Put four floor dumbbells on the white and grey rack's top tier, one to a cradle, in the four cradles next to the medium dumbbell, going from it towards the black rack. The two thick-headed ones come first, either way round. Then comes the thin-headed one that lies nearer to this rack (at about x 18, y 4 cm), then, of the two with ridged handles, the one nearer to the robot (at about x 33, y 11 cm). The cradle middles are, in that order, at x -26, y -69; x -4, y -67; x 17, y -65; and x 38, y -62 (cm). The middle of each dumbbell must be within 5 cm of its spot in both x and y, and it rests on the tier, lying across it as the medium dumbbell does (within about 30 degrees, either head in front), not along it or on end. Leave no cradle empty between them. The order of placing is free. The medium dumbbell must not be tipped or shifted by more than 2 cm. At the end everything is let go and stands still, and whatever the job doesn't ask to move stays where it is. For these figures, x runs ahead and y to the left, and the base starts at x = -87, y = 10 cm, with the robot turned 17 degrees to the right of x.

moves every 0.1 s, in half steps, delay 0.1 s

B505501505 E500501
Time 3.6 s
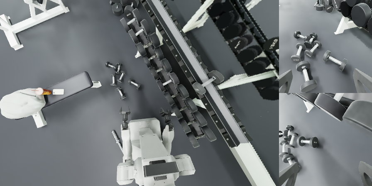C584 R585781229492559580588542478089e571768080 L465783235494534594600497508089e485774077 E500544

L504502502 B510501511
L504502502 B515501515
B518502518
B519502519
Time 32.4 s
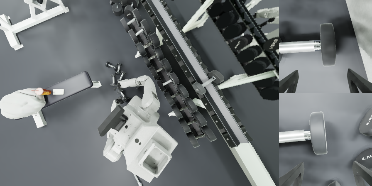C584 R429882305479597488447499585071e527764305 L445884259530593520554501416071e436781153 E500544

R494548471502490496500 L531542503505492491500
R492548475502492499500 L528544506504492492500
R489546483500494500500 L521546506502494493500
R488548489 L519546508
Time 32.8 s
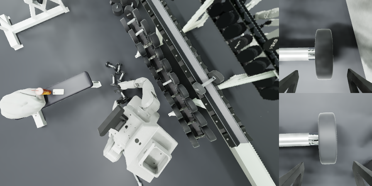C584 R429892300482597487443500582071e520768300 L449893259533591524558500418071e441783157 E500544

R491548492 L515542509
R490546490 L513540510
R490538490 L507530515
R488532489 L504526515
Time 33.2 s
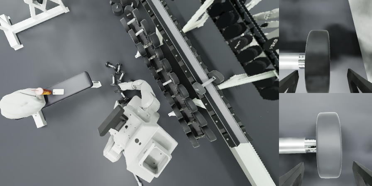C584 R429901300482598487443501582071e514770294 L452902259534591524559499419071e444783163 E500544

R489522493 L505518512
R491514495 L504512507
R495506497 L502504506
R496502498 L501500504
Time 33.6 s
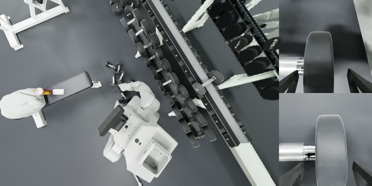C584 R428905299482598487443501582071e509772291 L452905260534591524559499419071e445783166 E500544

R496500498503498500460 L501498504500500500460
R497500500503498500460 L501498504500500500460
R495498497500498500460 L501498504501500502460
R497498497500498500463 L500498503500500500463
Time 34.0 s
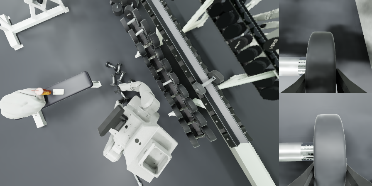C584 R427905300482598488443499582034e509772291 L452905261533591525559501419034e445783167 E500544

R498498494499498498467 L503498497499502498467
R499500496500500500467 L503498497499502498467
R499498496500500500467 L502498499499502498467
R491494492498500501490 L501490517504500499490
R483490488495498504490 L500480534507500499490
R479488484493498504490 L498472548512500498490
R475486479493498504490 L498464561514500499490
R470482476491498505490 L499458574517500499490
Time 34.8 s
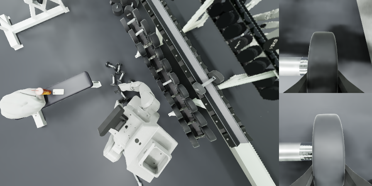C584 R427905300482598488442499582034e509772291 L452905261534591525559500419034e445783167 E500544

R463480471489498506490 L497450588522500498490
R456468469488498507490 L496434602523500497490
R450456464486498509490 L493418614527498496490
R442440473486498509490 L483402618527498498490
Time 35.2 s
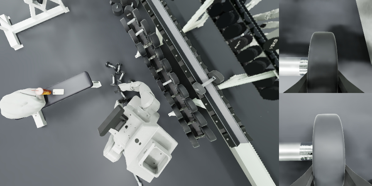C584 R428905300483598487442501581034e509772291 L452904261534591524559499419033e445783167 E500544

R500500500500500500490 L500500500500500500490 B500500500
R500500500 L500500500500500500490
R483474496 L502500493
R492480499
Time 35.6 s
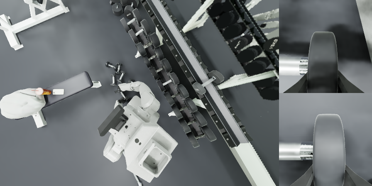C584 R428904300484598489443499582033e509771291 L451905261534591524557500418034e445783167 E500544

R489484496 L501496502
R486486499494500502490
R484486500494498502490
R484486500494498502490
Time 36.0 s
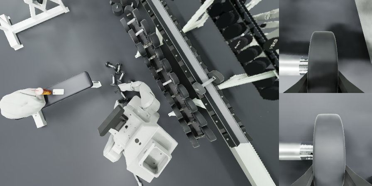C584 R428904300483598490443499582033e510771291 L451905261534591523557500418034e444783167 E500544

R482486500
R480484501
R478484502
R483492501
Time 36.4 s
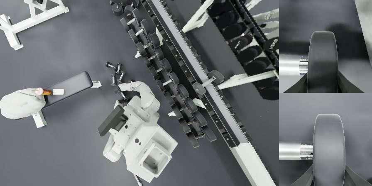C584 R428905300484598489442500582033e509771291 L452905260534591523558499418034e445783167 E500544

R487500497
R479490499
R483492498e494498499
R487494500
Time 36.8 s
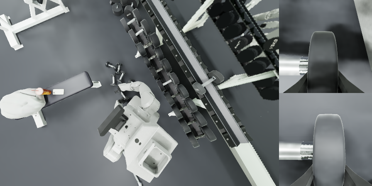C584 R428905300484598488442501581033e509771291 L452905260535591523558499418034e444783167 E500544

R487494500
R487494500
R487494500
R488494502
R490496500
R490496500
R479490507 L502492512503500500490
R472484513502502506490 L507486521506502498490
R461478519504502507490 L510482531507502496490
R455474524505502509490 L513478538510502497490
